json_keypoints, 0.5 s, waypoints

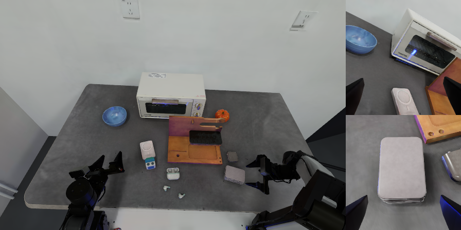R 217 -314 57, 18 61 -77, 96 -29 0, 79. L 227 276 186, 98 -14 -16, -4 -87 50, 88. Camera -70 46 812, 64 -1 -77, 2 -100 3
{"right": {"points": [194.7, -387.7, 149.6, 169.1, -300.0, 57.3, 264.4, -328.5, 57.4]}, "left": {"points": [110.3, 292.7, 205.9, 225.0, 228.7, 213.1, 229.9, 322.3, 159.7]}}

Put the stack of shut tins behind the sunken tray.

{"right": {"points": [185.4, -419.0, 126.2, 163.9, -311.9, 55.5, 260.6, -339.1, 56.3]}, "left": {"points": [110.3, 292.6, 206.0, 225.0, 228.7, 213.2, 229.9, 322.2, 159.8]}}
